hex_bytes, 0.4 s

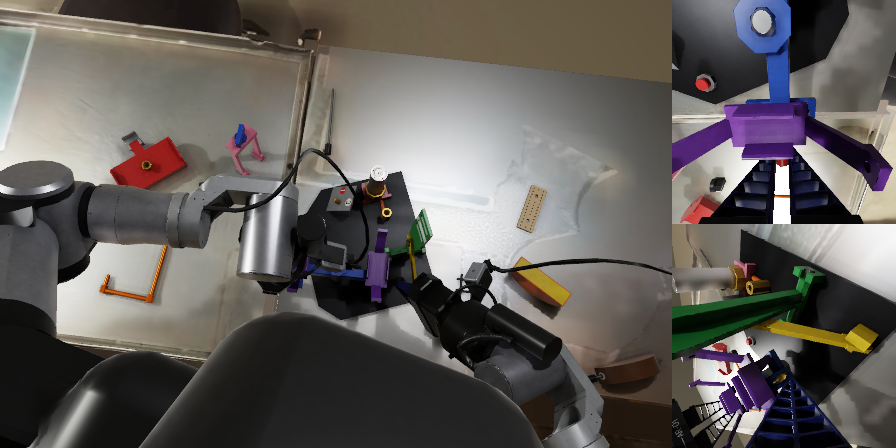R 110 886 115, -44 71 55, 44 70 -56, 0. L -100 881 149, -2 100 0, -12 0 -99, 14. Camera 973, 0 97 25, 100 0 0

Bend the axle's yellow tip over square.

8487CC830800800800FFF7FF7FE7FF800800800FFF
